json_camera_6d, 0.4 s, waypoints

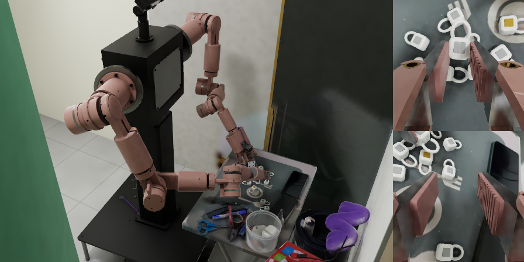R 267 192 1556, 46 20 87, 89 -21 -42, 35. L 248 162 1650, 48 84 25, -70 54 -46, 18. Base. Camera 1124, 0 -82 -57
{"right": {"position": [0.267, 0.192, 1.556], "rotation": [-0.098, -0.959, 0.267, 0.885, -0.206, -0.417], "gripper": 0.035}, "left": {"position": [0.248, 0.162, 1.650], "rotation": [0.522, -0.045, -0.851, -0.703, 0.541, -0.460], "gripper": 0.018}, "base": [0.000, 0.000, 0.000]}

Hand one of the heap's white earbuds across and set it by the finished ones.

{"right": {"position": [0.267, 0.192, 1.556], "rotation": [-0.097, -0.959, 0.267, 0.885, -0.205, -0.418], "gripper": 0.036}, "left": {"position": [0.274, 0.169, 1.635], "rotation": [0.150, 0.074, -0.986, -0.897, 0.430, -0.104], "gripper": 0.012}, "base": [0.000, 0.000, 0.000]}
